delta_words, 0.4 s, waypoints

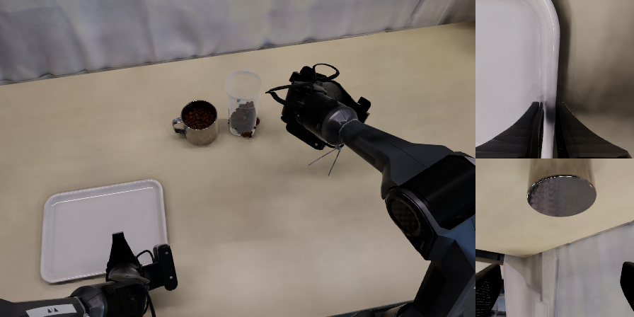R 203 650 485, 46 66 60, -79 -1 61, 99. L -229 796 161, -30 88 38, 16 44 -89, 9. Camera 819, 0 89 46, 100 0 0

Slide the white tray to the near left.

R open 1 L right 21 up 2 near 7 tipaway 1 tipright 4 close 9
